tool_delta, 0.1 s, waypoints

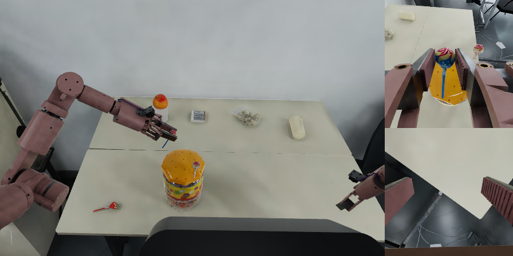R 497 720 461, -1 96 28, 78 -17 60, 81. L -51 607 619, 81 58 7, 9 -1 -100, 26. Camera 935, 2 68 73, 100 -2 0

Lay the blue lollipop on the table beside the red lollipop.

R500500500500500500500 L503498498500498501486
